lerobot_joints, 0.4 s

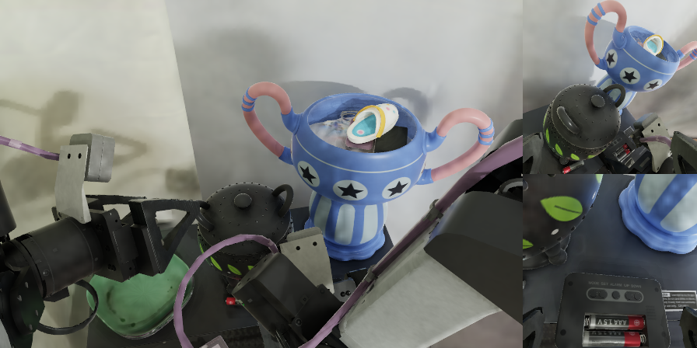R joints 48 104 29 14 35 30, 278 -34 59, 70 -8 -71, 8 -98 19, 89. L joints 15 61 26 0 57 1, 291 133 248, 65 -69 -32, -52 -71 47, 84. Camera -38 38 652, 67 -2 -74, -7 -100 -3
{"right_j1.pos": 48.1, "right_j2.pos": 103.5, "right_j3.pos": 28.7, "right_j4.pos": 14.3, "right_j5.pos": 34.9, "right_j6.pos": 29.7, "right_grip.pos": 100, "left_j1.pos": 15.2, "left_j2.pos": 61.0, "left_j3.pos": 25.9, "left_j4.pos": -0.2, "left_j5.pos": 56.9, "left_j6.pos": 0.8, "left_grip.pos": 94}

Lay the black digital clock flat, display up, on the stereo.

{"right_j1.pos": 45.6, "right_j2.pos": 107.8, "right_j3.pos": 26.8, "right_j4.pos": 22.7, "right_j5.pos": 32.7, "right_j6.pos": 28.4, "right_grip.pos": 100, "left_j1.pos": 15.2, "left_j2.pos": 61.0, "left_j3.pos": 25.9, "left_j4.pos": -0.2, "left_j5.pos": 56.9, "left_j6.pos": 0.9, "left_grip.pos": 94}
